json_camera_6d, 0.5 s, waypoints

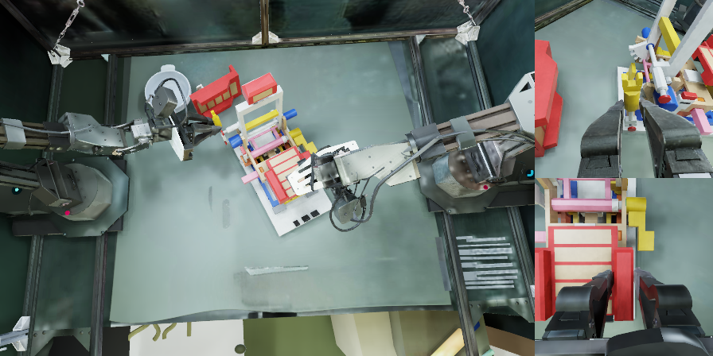R 97 -32 752, -11 -5 99, 89 -46 8, 20. L -122 -123 801, 86 -24 45, 45 74 -49, 14. Camera 861, -1 -26 -97
{"right": {"position": [0.097, -0.032, 0.752], "rotation": [-0.451, -0.887, -0.095, 0.885, -0.459, 0.079], "gripper": 0.020}, "left": {"position": [-0.122, -0.123, 0.801], "rotation": [0.216, -0.626, -0.750, 0.455, 0.744, -0.490], "gripper": 0.014}}

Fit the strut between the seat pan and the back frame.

{"right": {"position": [0.093, -0.033, 0.743], "rotation": [-0.449, -0.887, -0.106, 0.883, -0.459, 0.104], "gripper": 0.000}, "left": {"position": [-0.115, -0.121, 0.807], "rotation": [0.222, -0.614, -0.757, 0.446, 0.755, -0.482], "gripper": 0.000}}
